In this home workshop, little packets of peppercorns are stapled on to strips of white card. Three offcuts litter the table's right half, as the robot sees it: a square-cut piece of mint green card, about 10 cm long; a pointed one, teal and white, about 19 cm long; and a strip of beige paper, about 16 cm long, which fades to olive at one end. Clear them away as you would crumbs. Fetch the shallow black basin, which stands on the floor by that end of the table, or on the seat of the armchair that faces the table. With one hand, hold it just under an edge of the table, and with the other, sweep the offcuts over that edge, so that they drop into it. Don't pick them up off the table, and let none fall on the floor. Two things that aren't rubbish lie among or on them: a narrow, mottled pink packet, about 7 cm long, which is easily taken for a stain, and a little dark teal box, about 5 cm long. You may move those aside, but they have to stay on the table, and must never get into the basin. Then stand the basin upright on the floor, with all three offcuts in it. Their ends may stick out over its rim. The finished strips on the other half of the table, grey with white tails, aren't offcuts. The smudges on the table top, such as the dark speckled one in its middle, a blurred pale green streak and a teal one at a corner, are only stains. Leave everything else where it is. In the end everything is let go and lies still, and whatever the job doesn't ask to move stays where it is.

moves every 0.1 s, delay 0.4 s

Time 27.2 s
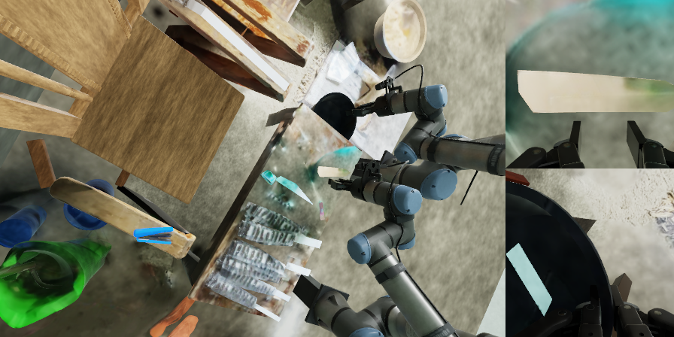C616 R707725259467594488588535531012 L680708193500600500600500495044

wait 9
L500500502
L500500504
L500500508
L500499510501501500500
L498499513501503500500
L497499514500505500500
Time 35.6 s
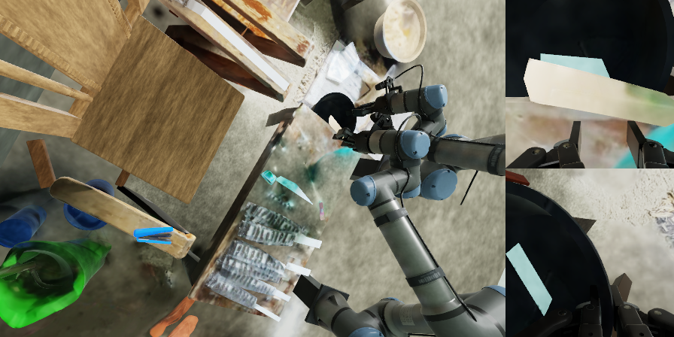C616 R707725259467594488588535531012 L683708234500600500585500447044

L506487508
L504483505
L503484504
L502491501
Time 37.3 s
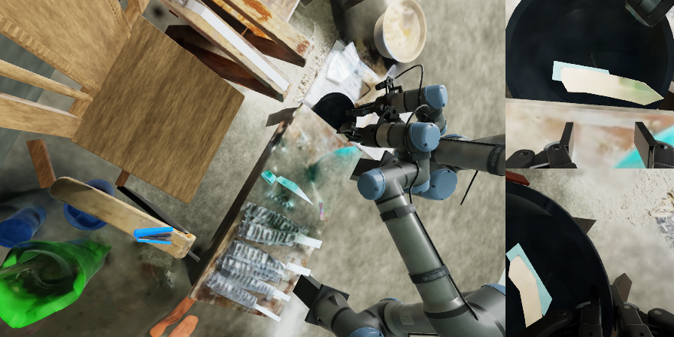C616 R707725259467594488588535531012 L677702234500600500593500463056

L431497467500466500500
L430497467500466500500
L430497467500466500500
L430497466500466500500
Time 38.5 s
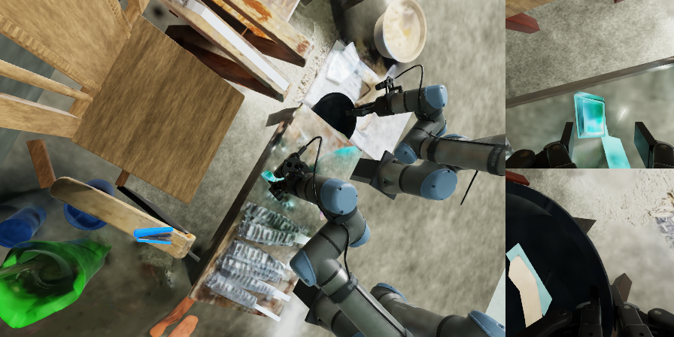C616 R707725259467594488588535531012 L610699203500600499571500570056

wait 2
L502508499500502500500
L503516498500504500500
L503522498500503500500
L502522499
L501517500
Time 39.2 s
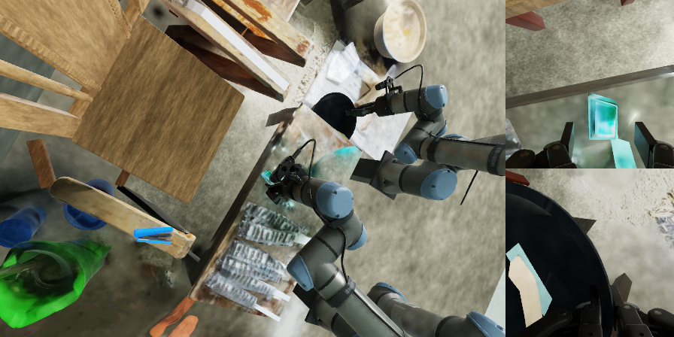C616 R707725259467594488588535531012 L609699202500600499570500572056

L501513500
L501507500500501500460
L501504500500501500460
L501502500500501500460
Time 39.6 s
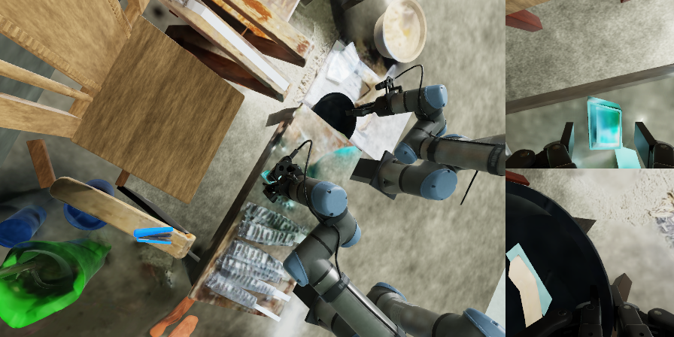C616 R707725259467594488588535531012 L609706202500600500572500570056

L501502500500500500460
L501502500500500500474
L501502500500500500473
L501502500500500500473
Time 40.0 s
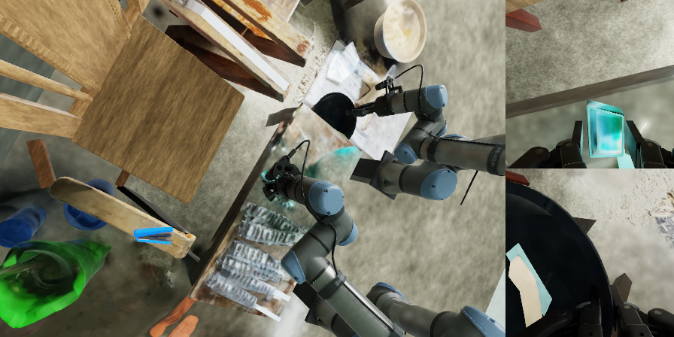C616 R707725259467594488588535531012 L609707202500600500572500569026

hold
hold
hold
hold
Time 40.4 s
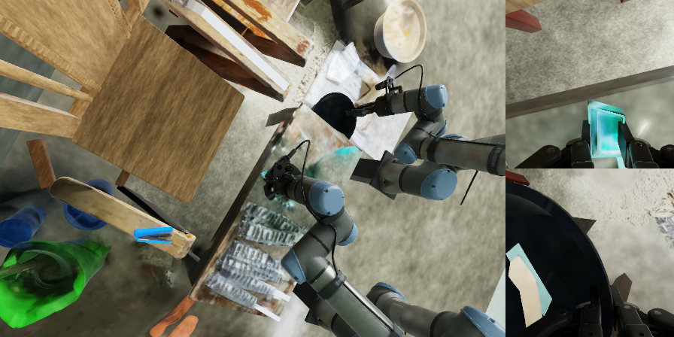C616 R707725259467594488588535531012 L609707202500600500572500569026

hold
L501501500
L501501500
L501502499
L501502499
L501502500
L501501500
L501501500
L501501499
L501502500
L501502500
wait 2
L501496498
L502490497
L502482494500505499490
L501477492500511500490
L501481488500524500490
L502488485500534500490
L502495483500540500490
L502497483500541500490
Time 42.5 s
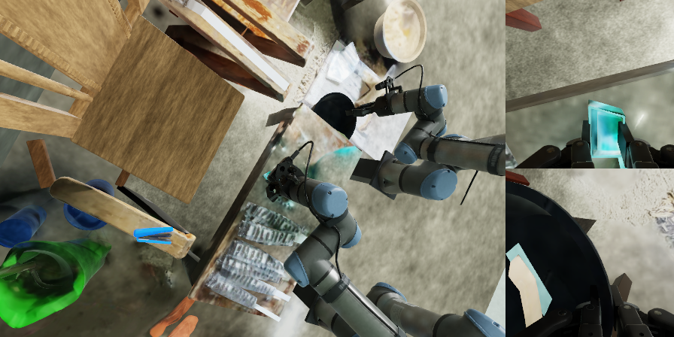C616 R707725259467594488588535531012 L610702200501600500576500565026

L502500484500540501490
L502502484500540500490
L502505486500534500490
L501507488501529500490
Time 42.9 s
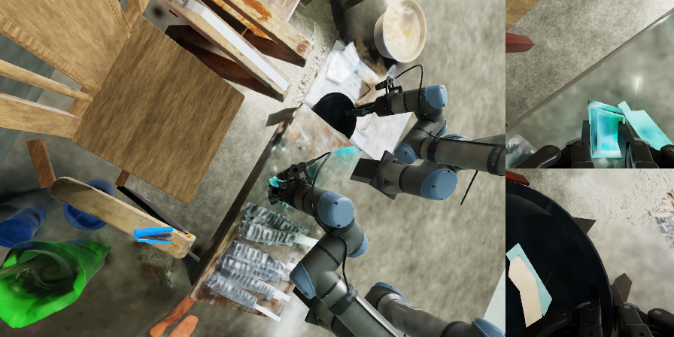C616 R707725259467594488588535531012 L611699194501600500597500526026

L500511491501518500490
L500514493501511500490
L500514496500503500490
L500514497
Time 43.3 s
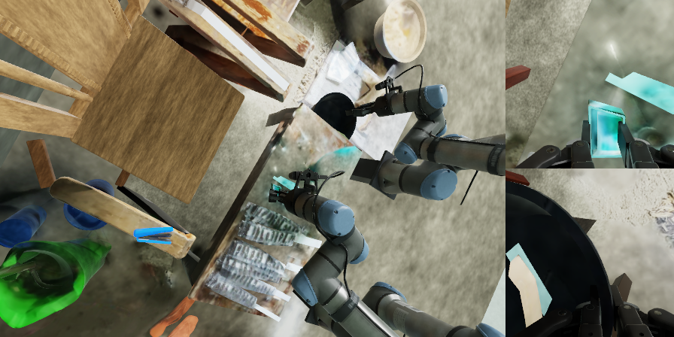C616 R707725259467594488588535531012 L612701189500600499598500482026

L499509498
L499507498
L499503499
L500502499
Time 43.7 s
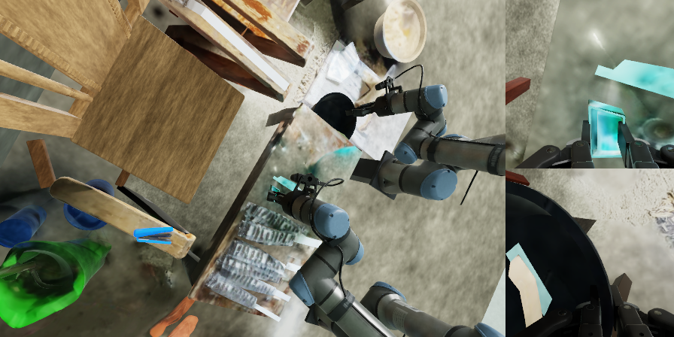C616 R707725259467594488588535531012 L613706187500600500596500473026

L500502499500500500531
L500502499500500500531
L500502499499500500531
L499501499500500500523
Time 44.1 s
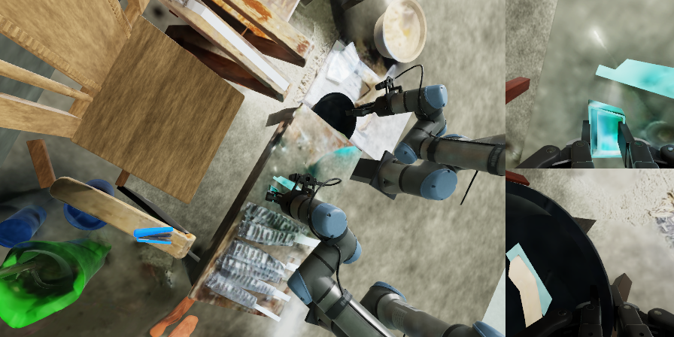C616 R707725259467594488588535531012 L612707187500600500596500473026

L499500500500500500510
hold
hold
hold
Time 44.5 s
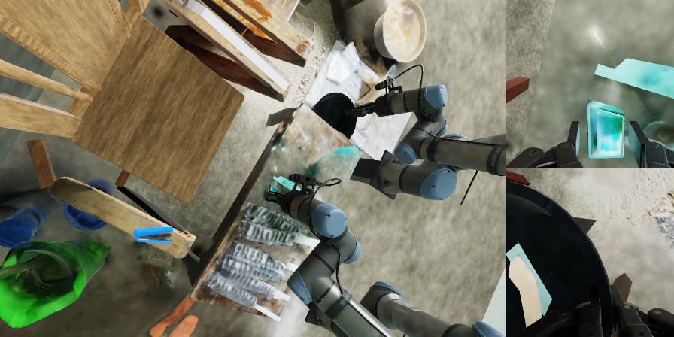C616 R707725259467594488588535531012 L613708187500600499596500473057

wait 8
L502490499500501500487
L503480499500502500487
L529482495500516500487
L554493492500530500500
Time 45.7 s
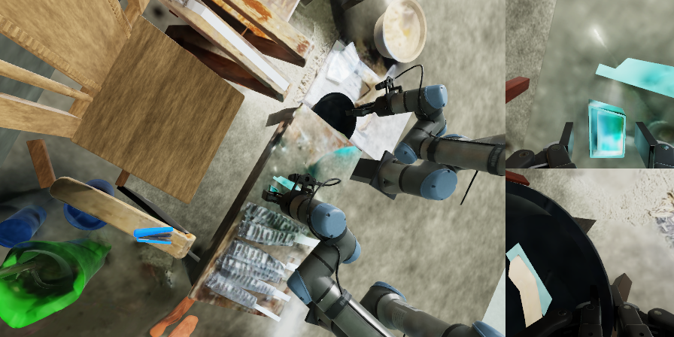C616 R707725259467594488588535531012 L612707187500600500596500473057

L556511491500528500500
L537519495500516500500
L515520498500504500500
L508514498
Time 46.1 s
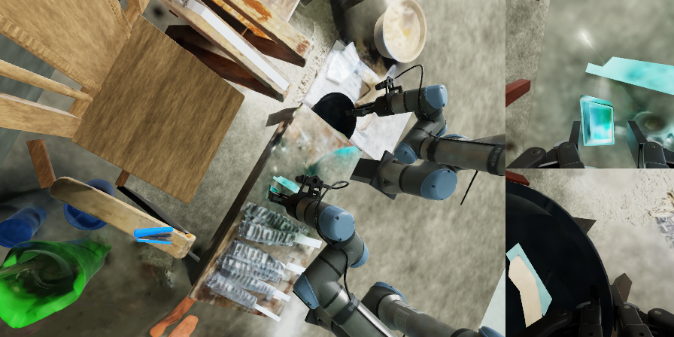C616 R707725259467594488588535531012 L621702185500600500590500457044

L501507499
L501504498
L501502499
L501502499
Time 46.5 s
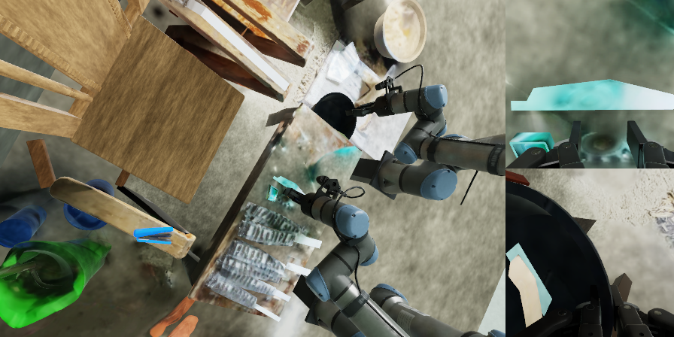C616 R707725259467594488588535531012 L630707184500600500583500445044

hold
hold
hold
hold
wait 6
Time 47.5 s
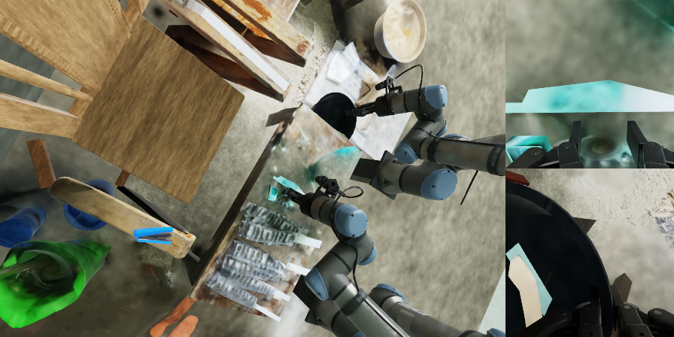C616 R707725259467594488588535531012 L630709184500600500583500445044

L500501500
hold
L500502500
hold
hold
L500501500
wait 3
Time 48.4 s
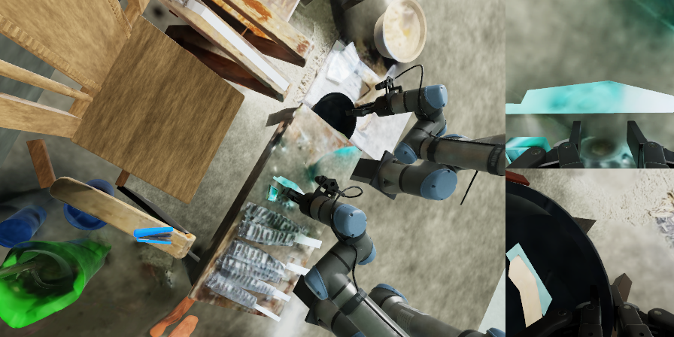C616 R707725259467594488588535531012 L630709184500600500583500445044

hold
hold
hold
hold
hold
hold
hold
L500500500
L500498500
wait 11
L501500501
L502500503
L505501506
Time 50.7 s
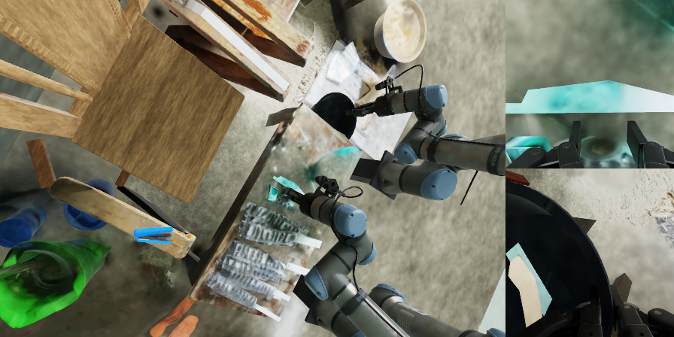C616 R707725259467594488588535531012 L630709184500600500583500445044

L506501507
L508502509
L509501510
L511502511499501500500
L511501511
L510501511
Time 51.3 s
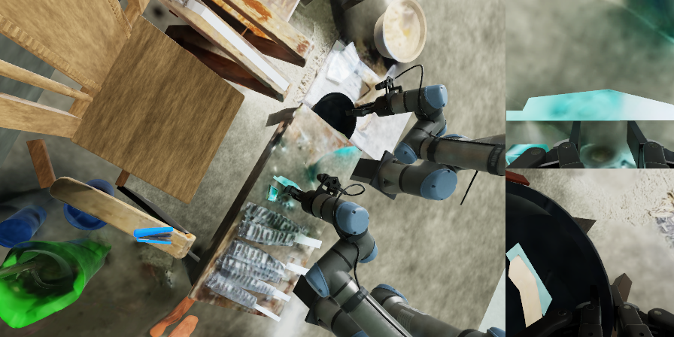C616 R707725259467594488588535531012 L632708186500600500583500445044

L509501512500501500500
L510502511
L510502511500502500500
L511502511
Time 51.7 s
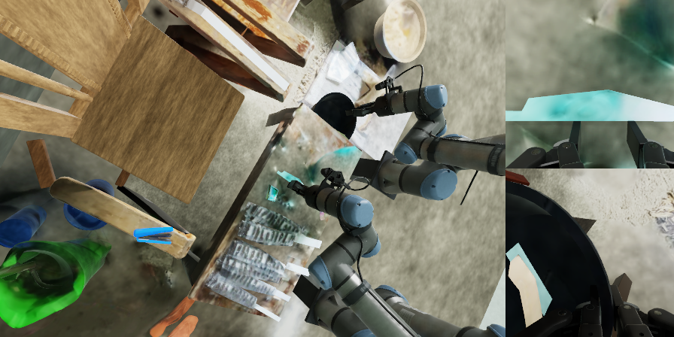C616 R707725259467594488588535531012 L636708191500600500583500444044

L510502512
L511502512500501500500
L510501511
L511501511500502500500
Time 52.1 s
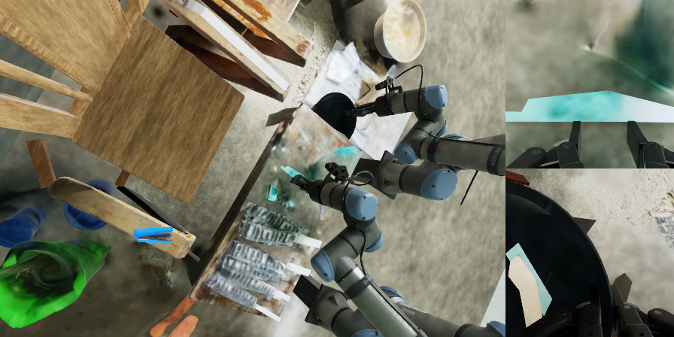C616 R707725259467594488588535531012 L639708195500600500581500442044

L510501511
L511502511
L511502511499501499500
L511502511
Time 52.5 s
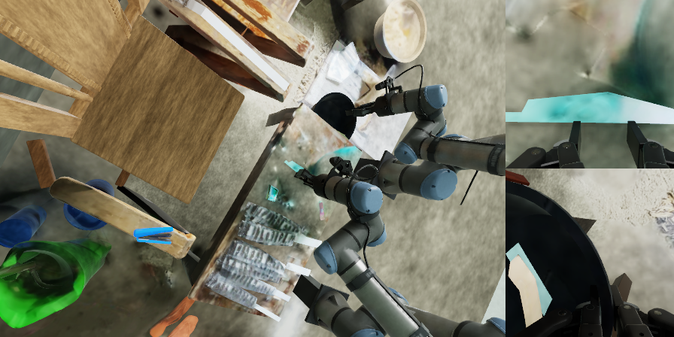C616 R707725259467594488588535531012 L643708199499600500581501441044

L511502511499502500500
L511502511
L511502511
L511502511500501499500
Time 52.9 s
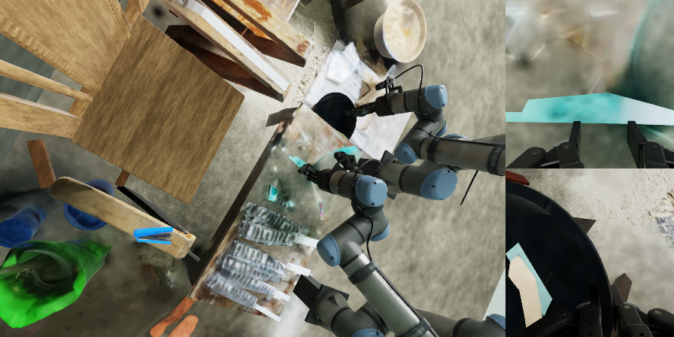C616 R707725259467594488588535531012 L647708203500600500580500439044

L511502510
L511502510
L511502510500501500500
L511502511
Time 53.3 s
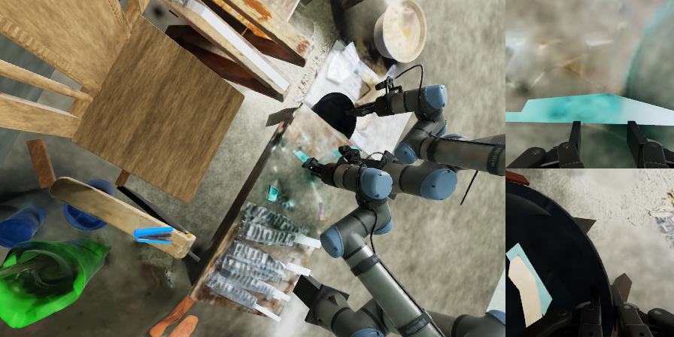C616 R707725259467594488588535531012 L650708208500600500579500438044

L511502511499502500500
L511502511
L511502510
L511502510500501500500
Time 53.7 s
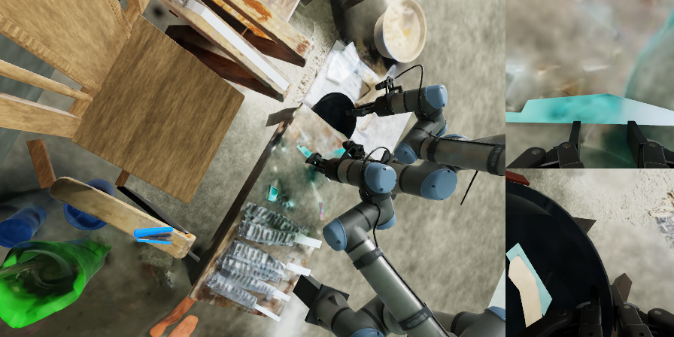C616 R707725259467594488588535531012 L654708212500600500578500437044

L512502510
L512502510500502500500
L512502510
L511502510
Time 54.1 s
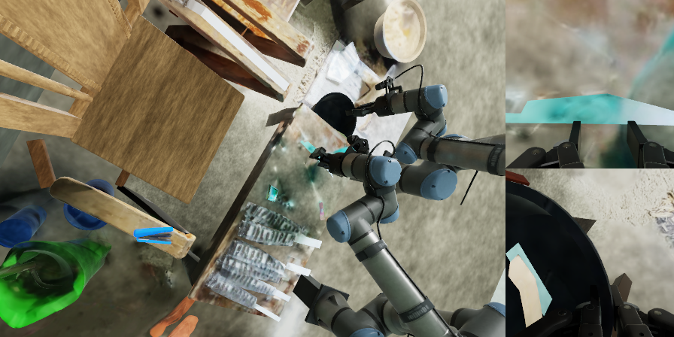C616 R707725259467594488588535531012 L658708216500600500577500436044

L511502510500501500500
L511502510
L512502510499502500500
L512502510
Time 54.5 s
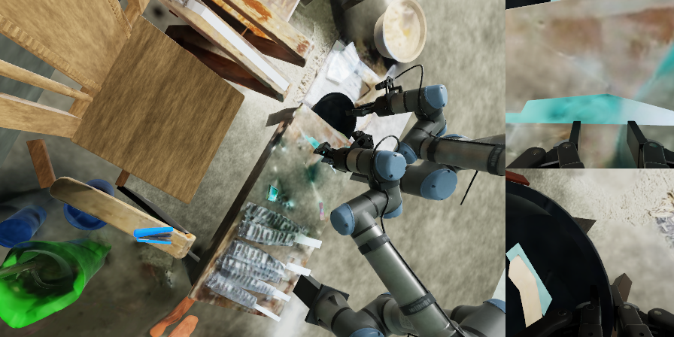C616 R707725259467594488588535531012 L662708220500600500576500435044

L512502510
L511502510500501500500
L511502510
L511502510
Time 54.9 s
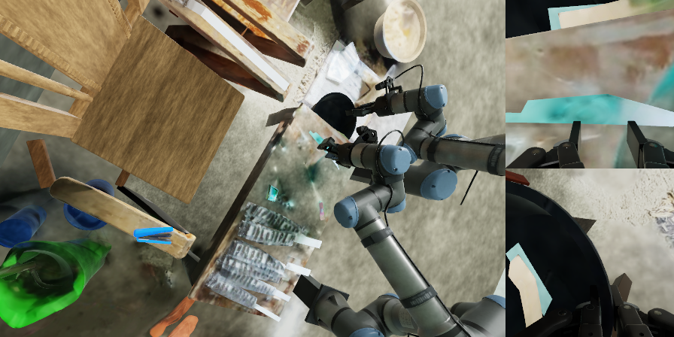C616 R707725259467594488588535531012 L666708223500600500574500433044

L512502510
L512502510
L512502509
L512502509
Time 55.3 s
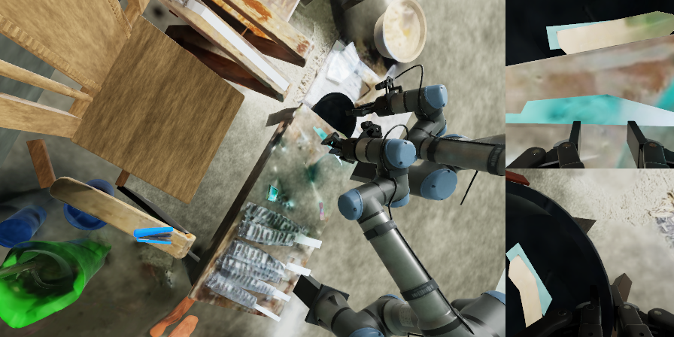C616 R707725259467594488588535531012 L670708227500600500574500432044

L512503509
L512503510
L512502510
L512502510
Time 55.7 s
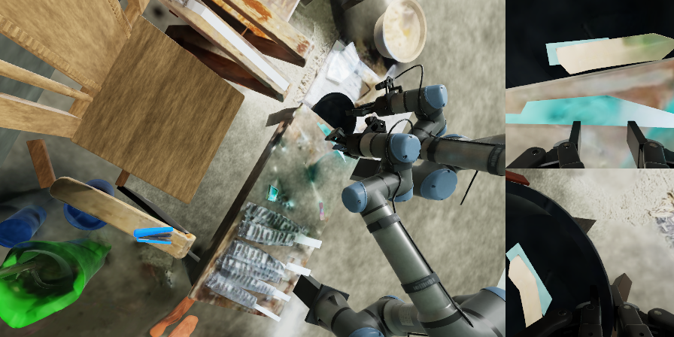C616 R707725259467594488588535531012 L674708231500600500574500432044

L512502510
L511503510
L511503510
L511503510
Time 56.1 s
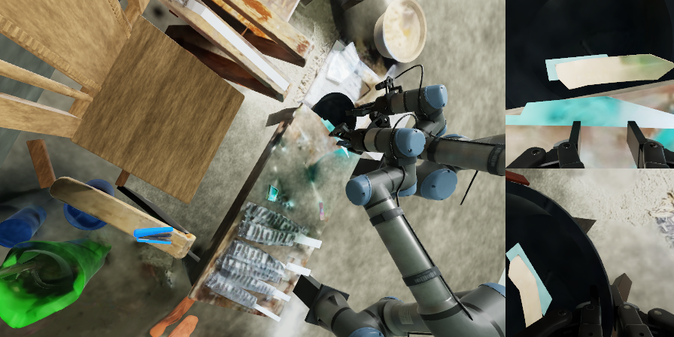C616 R707725259467594488588535531012 L679708235500600500574500432044

L512502510
L510494508
L508486506
L503488503
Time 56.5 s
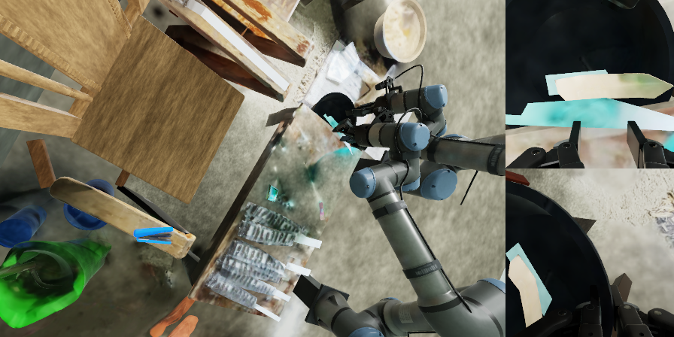C616 R707725259467594488588535531012 L682708239500600500574500432044

L501494502
hold
hold
hold
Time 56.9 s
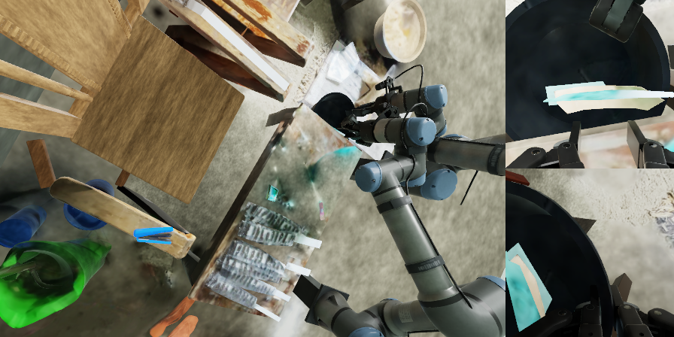C616 R707725259467594488588535531012 L685705241500600500574500432044

hold
hold
hold
hold
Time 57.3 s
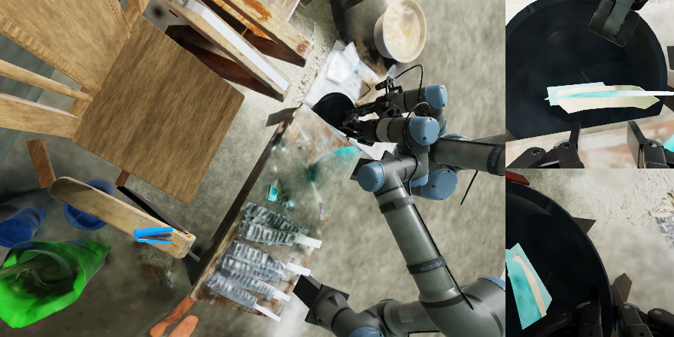C616 R707725259467594488588535531012 L685705241500600500574500432044

hold
hold
hold
hold
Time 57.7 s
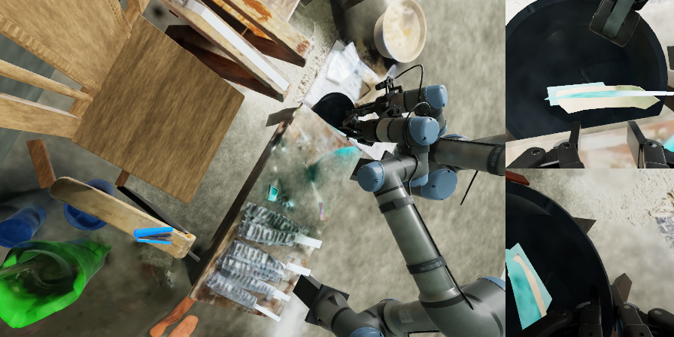C616 R707725259467594488588535531012 L685705241500600500574500432044

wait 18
R502502503 L498497497500501500540
R504503507 L497494493500501500540
R510507516 L491486483500501500540
R515509523 L488479476500500500530
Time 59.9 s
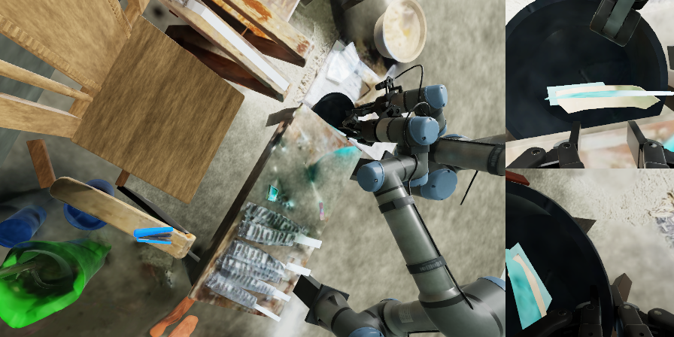C616 R707725259467594488588535531012 L685705241500600500574500432044

R521514532 L482472468500500500517
R523515536 L481469464
R520524536 L479467461
R516531533 L479466461
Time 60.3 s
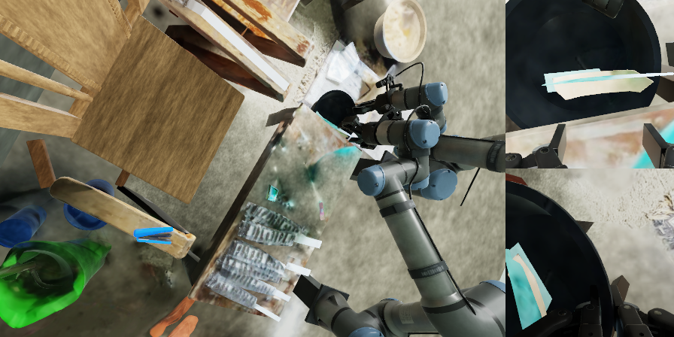C616 R710726264467594489588535531012 L683701237500600500573500432083

R508546527 L479467461
R504555524 L479467461
R499565520 L479467461
R497567519 L479467461
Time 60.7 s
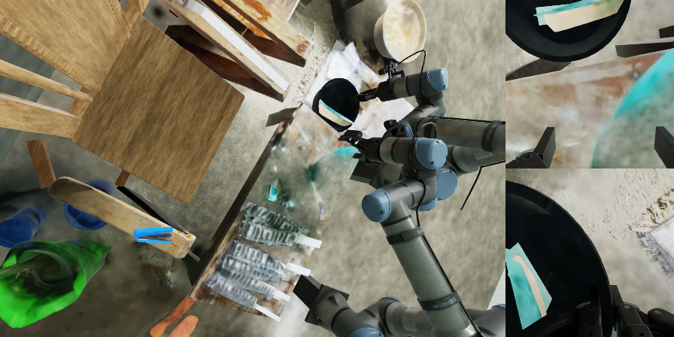C616 R717734277467594489588535531012 L675690224500600499573500432087

R496569518 L481470464
R496568518 L483474468
R496568518 L489481478
R496567518 L493487485
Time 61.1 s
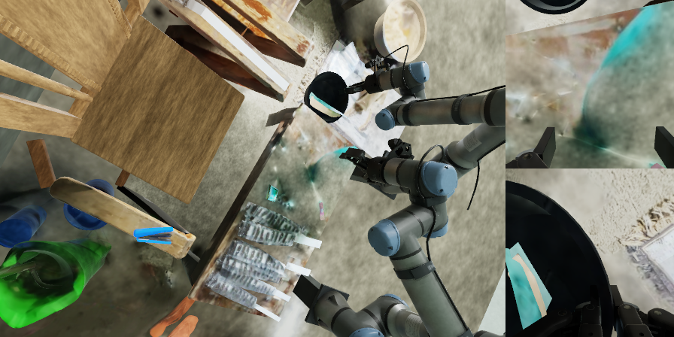C616 R717755285467594489588535531012 L668678210500600500573500432087

R497565515 L497495493
R498562512 L499498496
R499558507
R499555504
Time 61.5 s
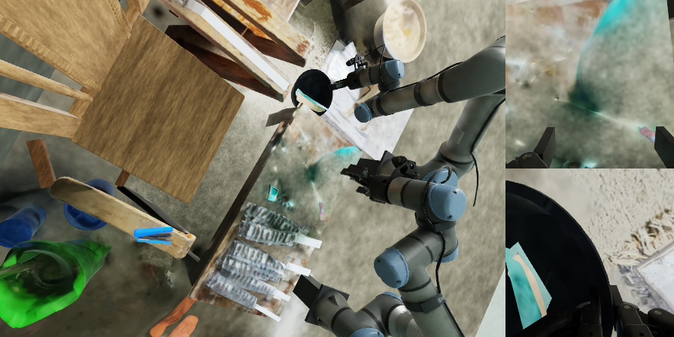C616 R716780292467594489588535531012 L663671201500600500573500432087

R500549500
R500545499
R500534499
R500526499
